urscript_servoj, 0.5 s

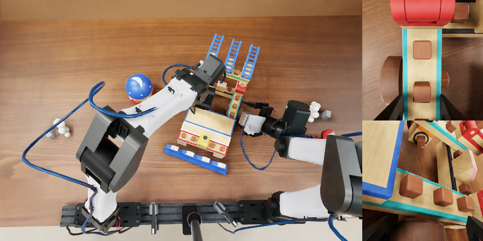R joints -10 97 21 31 -48 -78, 323 -184 51, 61 64 -47, 75 -27 60, 68. L joints -40 120 89 -41 -6 -19, 367 -35 70, 30 -12 -95, -35 -94 1, 31. Camera 61 29 780, 30 -1 -95, -2 -100 0
servoj([-0.1788, 1.6853, 0.3722, 0.5498, -0.8337, -1.3631]) # right
rq_move(67) # right
servoj([-0.6986, 2.0953, 1.5512, -0.7234, -0.1124, -0.3229]) # left
rq_move(170) # left

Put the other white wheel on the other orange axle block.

servoj([-0.1781, 1.6991, 0.3584, 0.5627, -0.7578, -1.3618]) # right
rq_move(68) # right
servoj([-0.6986, 2.0823, 1.5510, -0.7216, -0.1174, -0.3235]) # left
rq_move(255) # left
